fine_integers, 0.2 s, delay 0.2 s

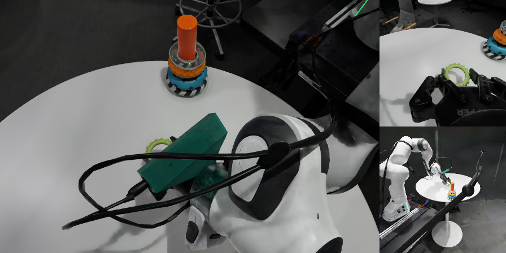R 638 -119 63, 2 -80 -60, -100 0 -3, 65. Camera 729 62 573, -30 -32 -90, -75 66 1
63831,-11875,6349,16634,-16853,8630,6494

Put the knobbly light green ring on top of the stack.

57111,-16351,14947,15399,-17444,7844,2458
